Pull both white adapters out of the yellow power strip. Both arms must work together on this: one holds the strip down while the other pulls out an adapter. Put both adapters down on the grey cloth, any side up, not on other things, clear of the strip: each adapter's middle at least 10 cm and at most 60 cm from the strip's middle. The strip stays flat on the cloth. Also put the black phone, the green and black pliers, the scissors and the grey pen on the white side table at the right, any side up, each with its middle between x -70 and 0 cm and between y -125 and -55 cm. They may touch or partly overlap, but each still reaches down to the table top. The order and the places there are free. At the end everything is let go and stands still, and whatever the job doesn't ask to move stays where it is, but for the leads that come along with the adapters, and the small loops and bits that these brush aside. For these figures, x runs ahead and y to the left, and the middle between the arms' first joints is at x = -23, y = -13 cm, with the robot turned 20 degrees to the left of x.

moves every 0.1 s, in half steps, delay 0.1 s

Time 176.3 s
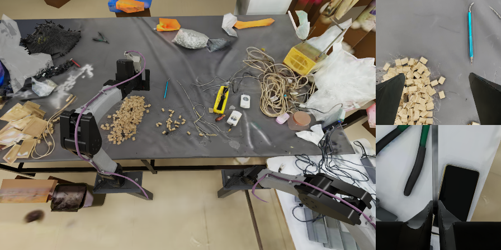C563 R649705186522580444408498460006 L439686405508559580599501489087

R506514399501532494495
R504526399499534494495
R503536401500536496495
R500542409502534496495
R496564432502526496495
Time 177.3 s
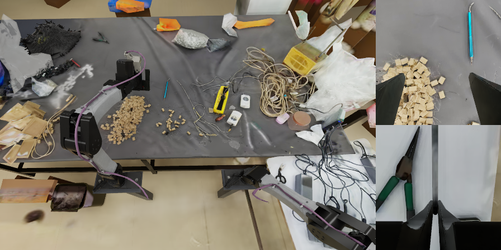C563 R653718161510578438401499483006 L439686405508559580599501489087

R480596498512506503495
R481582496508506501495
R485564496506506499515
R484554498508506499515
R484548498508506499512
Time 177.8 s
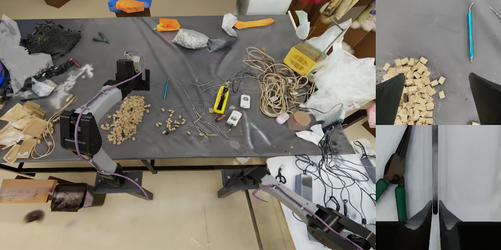C563 R653727161509579439401499484014 L439686405508559580599501489087

R484546498508506499500
R484548498508506499500
R483546496508506499500
R482512504508506499500
R481478510508506499500
R476444519506506499540
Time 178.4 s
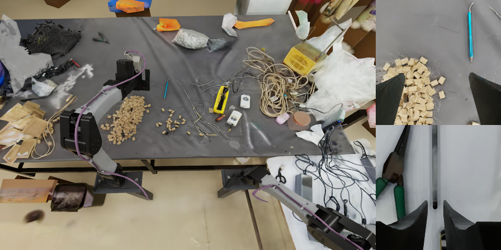C563 R652728162508580441401498484020 L439686405508559580599501489087

R480404514499506494540
R480374514493506491540
R478368519493506489528
R473384525495504493519
R469400530499504494505
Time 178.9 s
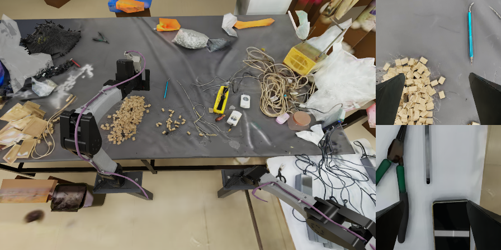C563 R648711168507581442401497484084 L439686405508559580599501489087

R478440519502504496500
R487470506500504496500
R492494499502504496500
R492500499502504496500
R494500499502504496500
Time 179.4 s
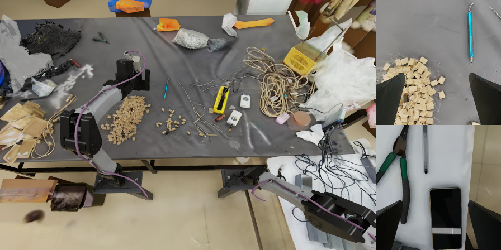C563 R645701171507581441401498484086 L439686405508559580599501489087

R494498497502504496500
R495492494500504496500
R495492494500504496500
R495492494500504496500
R495492494500504496500
R495492494500504496500
R495492494500504496500
R495492494500504496500
R495492494
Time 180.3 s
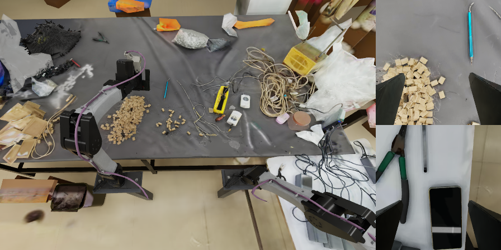C563 R645702172507581442401498485086 L439686405508559580599501489087

R498492496
R500492498
R500492498
R500492498
R500492498
R500492498
R502494498
R502494500
R504496500
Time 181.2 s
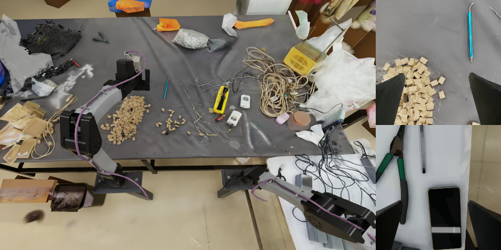C563 R644701171507581442401498486086 L439686405508559580599501489087

R504496500
R504496500
R504496500
R504496500
R504496500
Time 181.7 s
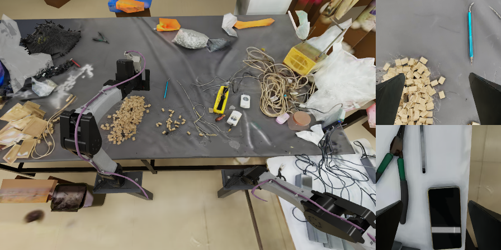C563 R644701171507581442401498486086 L439686405508559580599501489087

R504496500
R504496500
R504496500
R504496500
R504496500
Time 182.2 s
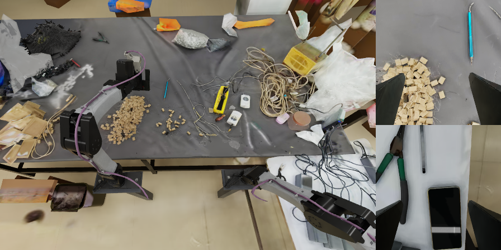C563 R644701171507581442401498487086 L439686405508559580599501489087

R504496500
R504496500
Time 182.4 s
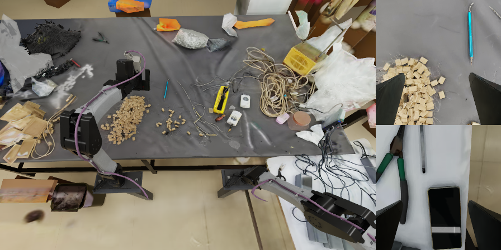C563 R644701171507581442401498487086 L439686405508559580599501489087

done
